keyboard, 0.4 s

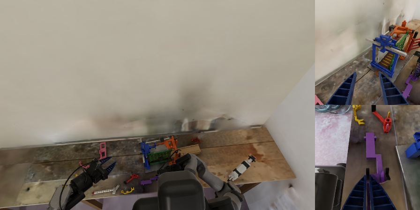R -22 1159 320, -68 72 -10, -12 3 99, 5. L -294 933 369, 61 32 73, 77 0 -64, 40. Camera 1203, -2 76 65, 100 3 0

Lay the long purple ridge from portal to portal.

R> d16 r80 w4 k5 q2 l8 x5 L> x1
